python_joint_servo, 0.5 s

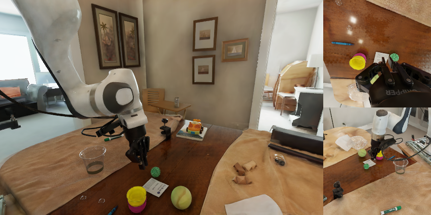R joints -18 10 15 -145 -32 158 89, 480 -25 79, 9 -16 -98, 89 46 1, 19. Camera 204 -449 435, 63 73 -27, 75 -66 -1
arm.servo_j([-0.318, 0.183, 0.261, -2.523, -0.561, 2.752, 1.554])
arm.gripper.move(0.019)

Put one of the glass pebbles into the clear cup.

arm.servo_j([-0.263, -0.100, 0.394, -2.703, -0.143, 2.649, 1.091])
arm.gripper.move(0.000)
